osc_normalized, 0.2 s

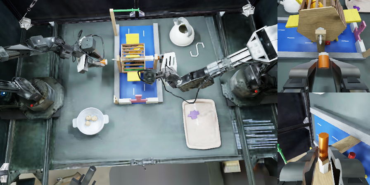R 114 -88 127, 79 26 -55, -58 1 -82, 16. L 119 173 117, -3 -74 -67, -100 2 3, 21. Camera -316 27 970, 32 -1 -95, -6 -100 -1

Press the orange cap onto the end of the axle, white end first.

[0.000, 0.000, 0.000, 0.000, 0.000, 0.000, 0.61, 0.006, -0.032, 0.001, -0.002, 0.002, 0.004, 0.71]
